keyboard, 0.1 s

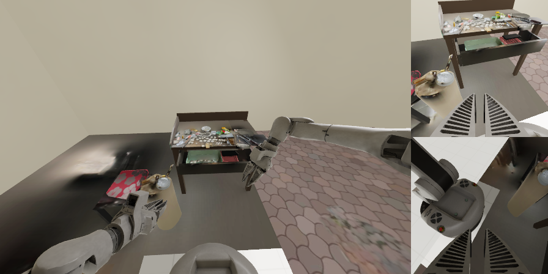R 208 548 395, -43 87 -25, -51 0 86, 26. L -202 538 283, 18 67 72, 97 0 -25, 16. Base. Camera 661, -1 55 84, 100 2 0

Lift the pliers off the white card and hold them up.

R> x1 B 5 0 0.0
